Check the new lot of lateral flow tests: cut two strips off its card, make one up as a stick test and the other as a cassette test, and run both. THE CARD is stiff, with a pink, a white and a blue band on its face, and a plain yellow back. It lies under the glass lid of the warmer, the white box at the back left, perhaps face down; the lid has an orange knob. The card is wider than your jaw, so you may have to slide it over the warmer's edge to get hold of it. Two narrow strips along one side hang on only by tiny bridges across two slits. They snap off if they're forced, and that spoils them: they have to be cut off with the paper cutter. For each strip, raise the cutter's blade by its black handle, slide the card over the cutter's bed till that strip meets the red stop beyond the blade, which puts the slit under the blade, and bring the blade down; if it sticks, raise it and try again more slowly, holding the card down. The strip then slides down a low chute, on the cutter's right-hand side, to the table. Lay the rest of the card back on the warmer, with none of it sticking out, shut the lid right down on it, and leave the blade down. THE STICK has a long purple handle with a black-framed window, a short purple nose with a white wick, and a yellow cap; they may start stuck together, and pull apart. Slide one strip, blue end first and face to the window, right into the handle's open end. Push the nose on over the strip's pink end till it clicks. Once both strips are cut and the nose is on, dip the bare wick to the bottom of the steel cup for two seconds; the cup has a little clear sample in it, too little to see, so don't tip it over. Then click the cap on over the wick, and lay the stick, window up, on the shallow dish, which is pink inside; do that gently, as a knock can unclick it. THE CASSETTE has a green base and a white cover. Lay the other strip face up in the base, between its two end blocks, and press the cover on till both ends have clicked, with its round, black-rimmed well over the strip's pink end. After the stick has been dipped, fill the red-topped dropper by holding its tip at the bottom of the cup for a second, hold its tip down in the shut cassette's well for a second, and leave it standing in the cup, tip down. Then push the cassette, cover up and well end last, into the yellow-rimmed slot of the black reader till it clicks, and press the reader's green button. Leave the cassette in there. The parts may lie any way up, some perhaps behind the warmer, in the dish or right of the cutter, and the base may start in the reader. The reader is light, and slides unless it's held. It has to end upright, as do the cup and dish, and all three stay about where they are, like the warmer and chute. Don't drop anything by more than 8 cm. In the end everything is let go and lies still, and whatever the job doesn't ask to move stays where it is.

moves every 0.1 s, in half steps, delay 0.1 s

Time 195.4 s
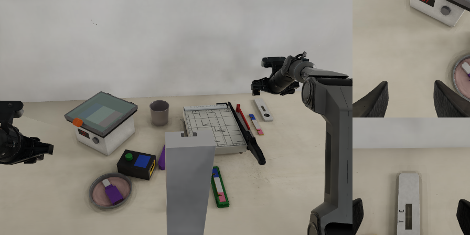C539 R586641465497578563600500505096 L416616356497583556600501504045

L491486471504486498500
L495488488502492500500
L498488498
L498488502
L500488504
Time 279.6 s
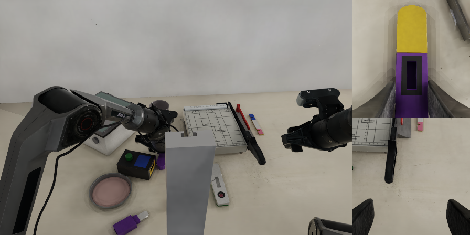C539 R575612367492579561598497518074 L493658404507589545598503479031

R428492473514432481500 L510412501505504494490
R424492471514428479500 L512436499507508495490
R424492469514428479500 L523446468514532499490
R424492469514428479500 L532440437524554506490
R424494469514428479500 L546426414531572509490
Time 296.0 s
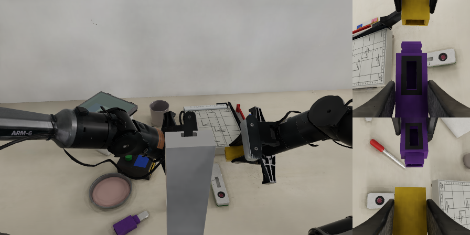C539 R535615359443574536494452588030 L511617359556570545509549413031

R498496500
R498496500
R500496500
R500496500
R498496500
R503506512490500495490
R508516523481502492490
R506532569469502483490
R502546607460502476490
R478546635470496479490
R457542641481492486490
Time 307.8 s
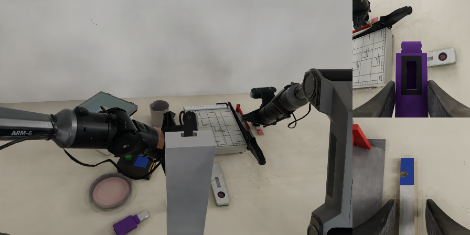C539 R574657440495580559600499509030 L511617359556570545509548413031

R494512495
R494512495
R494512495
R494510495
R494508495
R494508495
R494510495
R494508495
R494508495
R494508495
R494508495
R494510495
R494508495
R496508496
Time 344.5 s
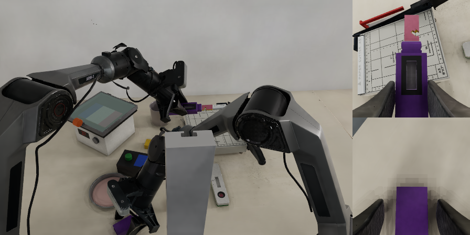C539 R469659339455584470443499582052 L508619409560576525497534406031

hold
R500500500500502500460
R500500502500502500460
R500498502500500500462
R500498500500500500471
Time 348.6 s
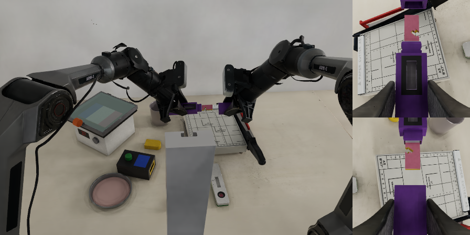C539 R537617406456584533506467594030 L508619409560576525497534406031

R495494506
R495494506
R495494506
R495494506
R495496506
R496496504
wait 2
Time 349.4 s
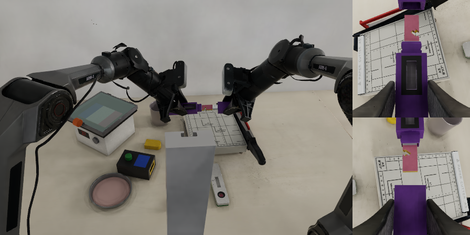C539 R537616406455583533507466594030 L508619409560576525497534406031

hold
hold
R496500502500500498490
R490500501
R488500499500500496490
R490500499501500494490
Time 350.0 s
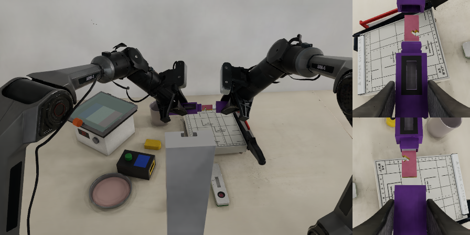C539 R535616406455583533507467594030 L508619409560576525497534406031

R492500501501500494490
R496502504
R493502505
R489504505
R489502505
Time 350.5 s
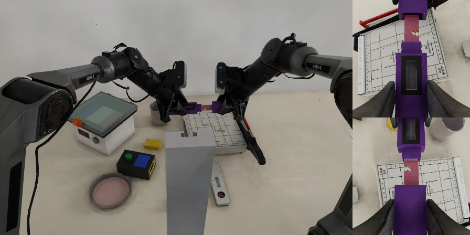C539 R532616406456584532507468594030 L508619409560576525497534406031

R491502505
R495502506
R499502506
R502502504
R504502504
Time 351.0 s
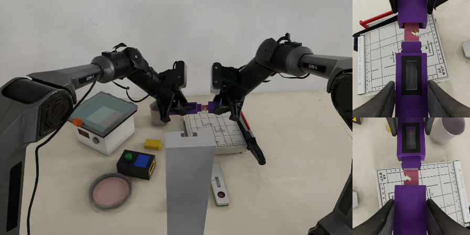C539 R530616406456584532507468594030 L508619409560576525497534406031

R504502504
R506502503
R506500503
R506500503
R506502503
R506502503
R506500503
R506500503
R506502503
R506502503
R506502503
R506502503
R506500503
R504500502
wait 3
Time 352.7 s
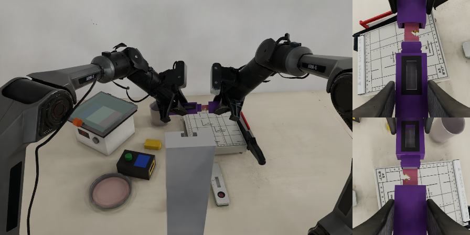C539 R530616407457584532506467594030 L508619409560576525497534406031

R496500502
R490502503
R482502502
R476502504
R480502504
R486502505
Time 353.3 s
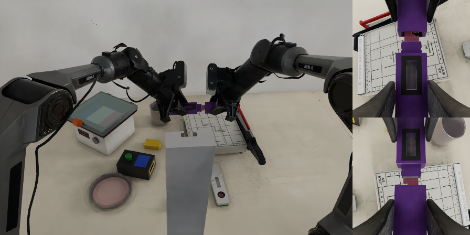C539 R527617407457584532506467594030 L508619409560576525497534406031

R486502503
R484502503
R482500504
R484500505
R488502503
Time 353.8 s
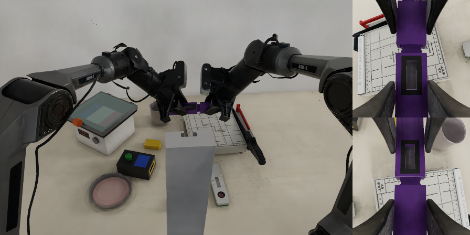C539 R524617407458584533506467594030 L508619409560576525497534406031

R490500501
R490500499 L502498496
R492500499 L504498496
R492500499 L504498496
R492500499 L504498496
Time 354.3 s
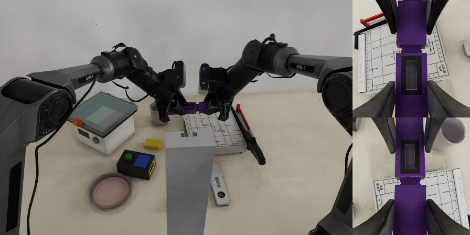C539 R523617408458585533506467594030 L507619409559576526497534406031

R492500499 L504498496
R492500499 L504498496
R494500499 L504498496
R494500499 L504498496
R496500500 L504500496
L504498496
L504498496
L504498496
L504500496
L504498496
L504498496
L504498498
L502500498
L504498496
L504498498
L502500498
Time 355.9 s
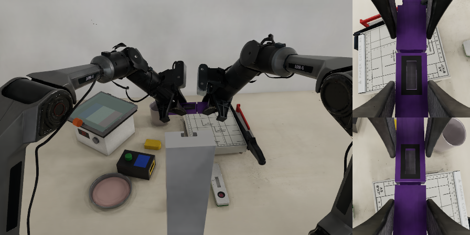C539 R522618408458585533506467594030 L508619409559576525497534406031

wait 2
R500498498 L502498498
R498498498 L506496497
R494498497500498500490 L511496493
R490498497 L515494489500502498490
R484498497500498502490 L521490486
R480496494 L526488484500504496490
R480496494 L526490484
R482494494 L526488484498504496490
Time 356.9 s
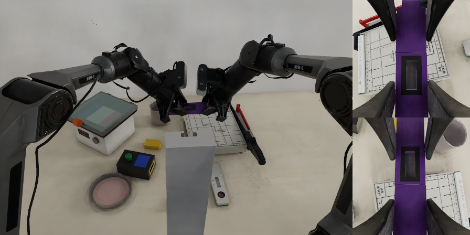C539 R522618408458585532506467594030 L508619409559576526496534406031

R482494494 L526488484498504496490
R482496494 L526488484498504496490
R482496494 L526488484498504496490
R482494494 L526488484499504494490
R482494494 L526488484499504494490
R482496494 L526488484
R486496497 L521490486498502496490
R490496497 L517492487
R496498500500500500490 L511494493498500498490
R504498502 L504496496
R504500502 L502496498
R506500503 L502498498500498498490
R506500503
R506500503
R504500500 L502498498
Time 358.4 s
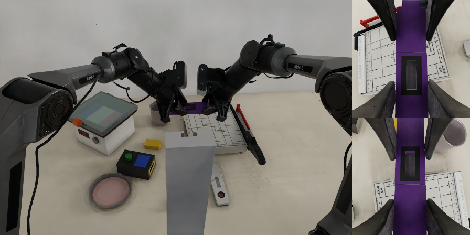C539 R522618408458585532506467594030 L508619409559576526497535406031

R504500500 L500498498
R504500500 L500496496
L500498496
R504500500 L500498496
hold
L500498498
hold
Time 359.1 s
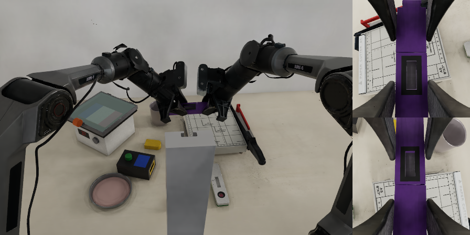C539 R522618408457585532506467594030 L508619409560576526497534406031

L500498498
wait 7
R502500500500502498540
R502500500502502498540
R500500500502500498534
R502500500502500498514 L496500504
L494502503
L494502503
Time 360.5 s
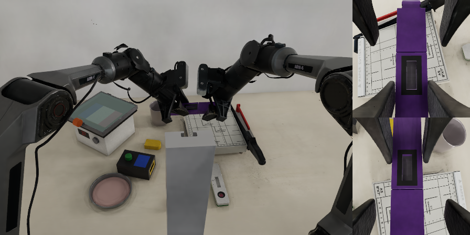C539 R522618408457584532506467594070 L509619408560576526497534406031

L494502503
L494502503
L494502503
L494502503
L494500503
L496500502
R507486495
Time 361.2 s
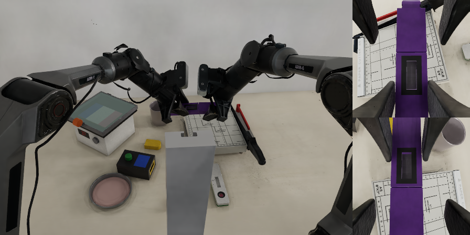C539 R523618408458585533506466594070 L509619408560576526497534406031

R513472489
R526448478
R535430471
R545446468496512504500
R549474466495524508500
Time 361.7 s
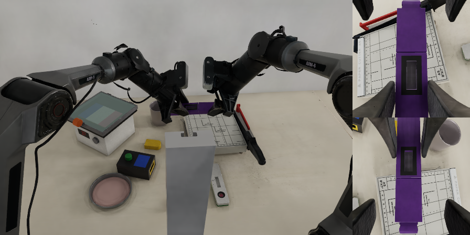C539 R526610404458584534506465594070 L509619408560576526497534406031

R566502454491546513500
R581516445490562517500
R592516442490572521500 L495496510505504509490
R596512442492576521500 L491492515511508517490
R596512442492576521500 L481484530523516534490
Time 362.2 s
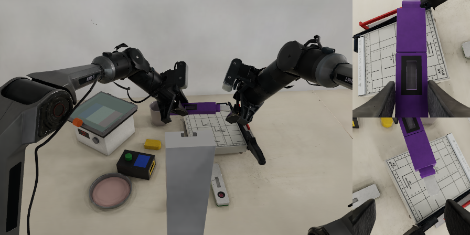C539 R541609393463582543542473587070 L508618409559577526495536407031

R596512440494576522500 L474484542532522547490
R598514441494576522500 L472486548537526558490
R598514439492576521500 L472488548537528562490
R598514439492576521500 L472488548539530562490
R596514436492574521500 L469488549539530562490
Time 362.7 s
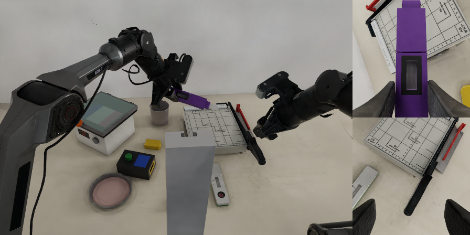C539 R560611379478580556584486553070 L502612418537585539466551421031

R586516437490566519500 L467486551540530564490
R573516442490558517500 L467484553540530564490
R552514459491542513500 L469482553540530564490
R535510471493528509500 L471480554542532564490
R518506484495514506500 L471478554542532564490
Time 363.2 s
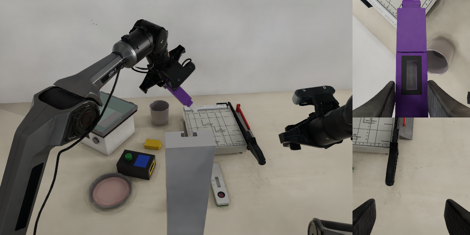C539 R576613369494581559599497514070 L495607428511581557430547447031

R505504490496506504500 L475474556544532564490
R498504496 L477476558545534562490
R496504498 L479476558545534562490
R498502498 L481470557545534562490
R498502498 L481458557547536562490
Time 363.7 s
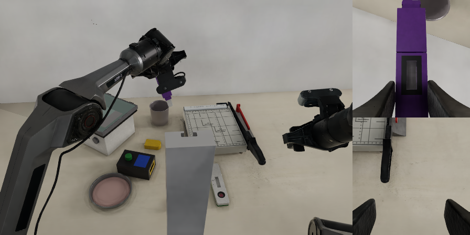C539 R577614367496581558600499509070 L487604440493562578404518477031

R498502498 L490462539534526543490
R498502498 L500470522522516524490
R498502498 L505508511511508509490
R498502498 L505542507506506505490
R498502498 L507578507
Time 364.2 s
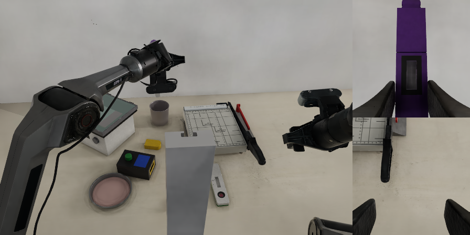C539 R577614367496581558600499509070 L486602444492550587401502490031

L509600507
L509600509
L509600509
L507576507
L506554505
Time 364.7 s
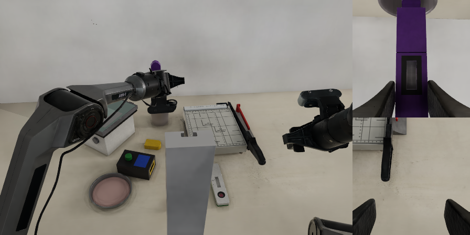C539 R577614367495582557600499509070 L486619444492548587400502490031

L506528505
L504516504
L504512504
L504512504
L504512504
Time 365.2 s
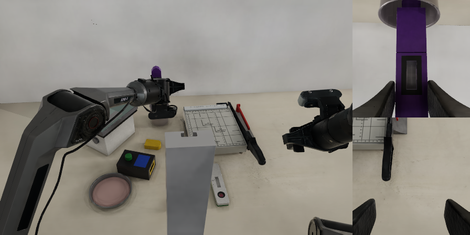C539 R577614367495582557600500509070 L486623444493548588400502491031

L504514504
L504514502
L504512502
L504512504
L504512504
L504512502
L504512502
L504512502
L504512504
L504512504
L502512502
L502508502
L502506502
L502508502
L502508502
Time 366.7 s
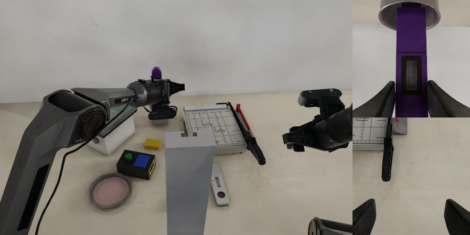C539 R577614367495582558600499509070 L486623444493548588400502491031

L502508502
L502508502
L502508502
L502506502
L500504502
hold
L500504502
L502506500
L502516500
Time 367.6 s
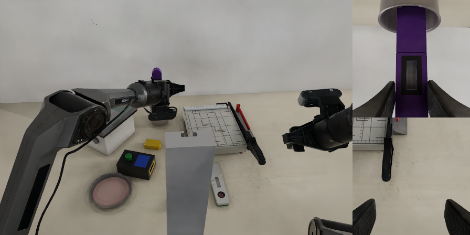C539 R577614367495582558600499509070 L486624445493548588400502491031

L500522500
L500526500
L500524500
L500518500
L500512500
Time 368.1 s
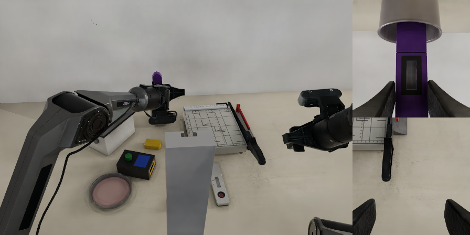C539 R577614367495582558600499509070 L486628445494548588400502492031

L500510500
L500508500
L500508500
L500508498
L500508498
L500508498
L500510498
L500510498
L500508498
L500508498
L500508498
L500508498
L500508500
L500508500
L500508498
L500508498
L500508500
L500508498
L500508498
L500508498
L500508500
L500508498
L500508498
L500508500
L500508498
L500508498
L500508500
L500508500
L500508498
R500500500500500500484 L500506498
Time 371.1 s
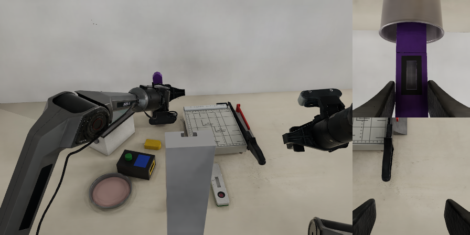C539 R577614367495582558600499509070 L487628445494547588400502492031

R500500500500500500484 L500504498498498500490
R500500500500500500491
L500502500
hold
hold
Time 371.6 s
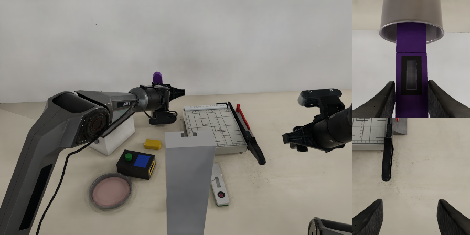C539 R577614367495582558600499509054 L487628445494547588400502492031

hold
hold
hold
L496504500
L496502500
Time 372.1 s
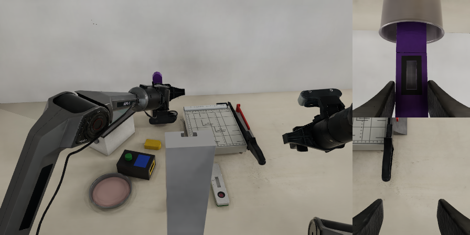C539 R577614367495582558600499509054 L487628445494548588400503492031

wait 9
L500474498
L500446498
R479506510500492500500 L498408498
R460510518500486500500 L498370498
R420522541500470500500 L500338500506502499490
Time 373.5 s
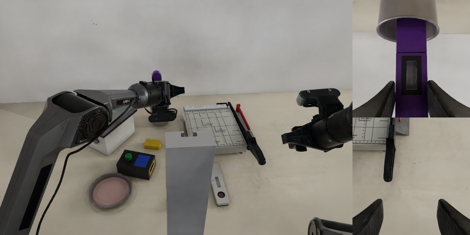C539 R575614368493581558599500512054 L486625445492551586400501490031

R390534556500460498500 L502328498508502497490
R371540569500452498500 L500366498506502497490
R365536572502450498500 L500406496506502499490
R363534574502448496500 L480440494503496492490
R357536571502446498500 L463452493501490484490
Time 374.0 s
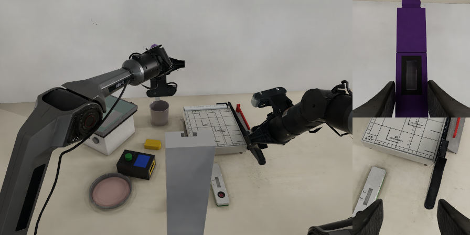C539 R549622380475583549589500545054 L486605445491551585401501489031

R401522549504462498500 L468454493503492484490
R449510526504480500500 L476458498505494488490
R483502509502494500500 L490464499507498493490
R494502501 L496468498507500495490
R496502502 L498468498507500495490
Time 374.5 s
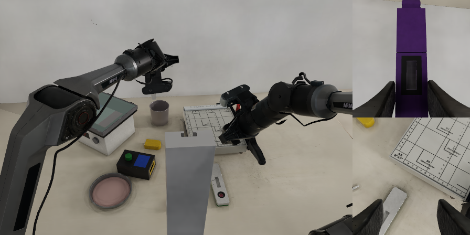C539 R538625386468583546581499559054 L481603444490553584401506485031

R496502502 L500466498509500495490
R496502502 L500464498509500495490
R496502502 L500464498509500495490
R496502502 L500462500508502497490
R496502502 L500460500508502497490
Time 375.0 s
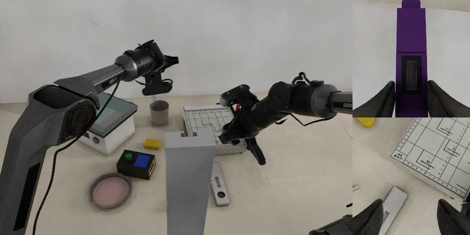C539 R538625386468583546581499559054 L481604444490554584402506484031

R496502502 L500460500508502497490
L502460500508502497490
L502460498508502497490
L502460500508502497490
L500460500508502497490
L500460500508502497490
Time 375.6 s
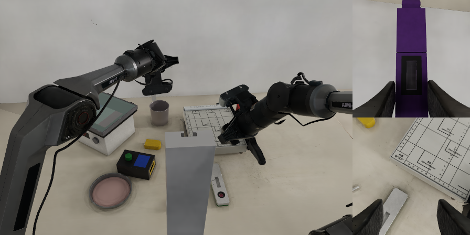C539 R537625386468583545581499559054 L481604444490554584402506484031

L502460500508502497490
L502460498508502497490
L502460500508502497490
L502460500508502497490
L500460500508502497490
L500460500508502497490
L500460500508502497490
L502460500508502497490
L502460498508502497490
R454512522500482500500 L451458488504484476490
R406524544500464498500 L400456475498466458490
R372532561500448498500 L367456462495452441490
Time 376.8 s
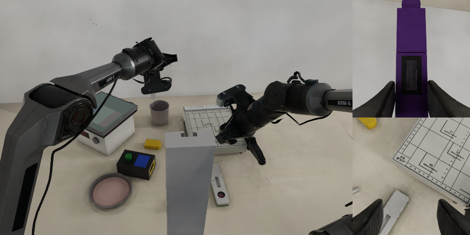C539 R534627388466583544578499563054 L478602443489554583403511480031

R362534564500444498500 L353460455496446435490
R360534562500444500500 L363470441496444435490
R358536555498442500500 L374478432496444435490
R359536553496442498500 L384482423498442436490
R359534551496442498500 L391484418500442438490
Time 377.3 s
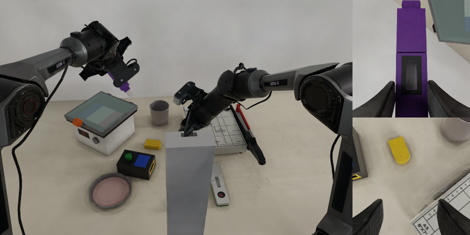C539 R505634404453584529549498587054 L449597432483565574430544445031

R378528541496448498500 L400488411502440438490
R399526533496454498500 L406490407502440438490
R434518518496466498500 L416496404504438438490
R459512508498476498500 L423498401504438438490
R484504499498486498500 L433502400505438440490
